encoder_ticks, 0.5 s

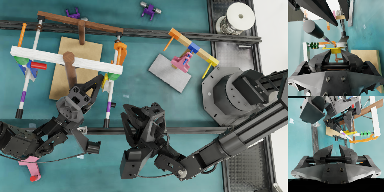R joints 40 10 34 -67 70 69, -72 -105 115, 67 56 -49, 63 -7 77, 24. L joints -23 30 20 102 76 -47, 4 -32 127, 74 -66 -7, -1 9 -100, 36. Camera -171 -3 758, 22 -22 -95, -3 -97 22
2506,2165,2435,1284,2843,2831,24,1786,2393,2275,3213,2913,1508,36

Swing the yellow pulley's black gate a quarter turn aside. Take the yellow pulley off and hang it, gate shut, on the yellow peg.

2506,2165,2435,1284,2843,2831,25,1781,2373,2307,3211,2917,1492,24
